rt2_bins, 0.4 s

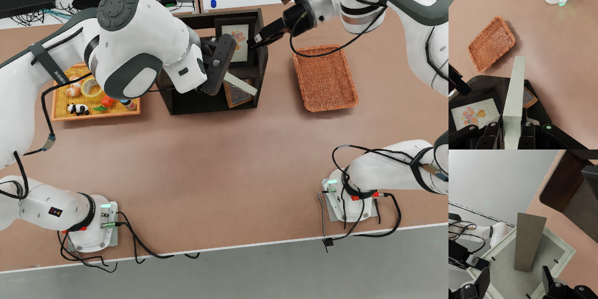R 352 -132 492, -23 92 -33, 47 -19 -86, 70. L 261 -37 509, 22 -43 -88, -77 47 -43, 21. Camera -145 -13 1113, 30 -2 -95, -11 -99 -1

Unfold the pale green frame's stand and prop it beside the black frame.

0 124 110 127 106 126 139 58 153 145 120 114 177 149 255
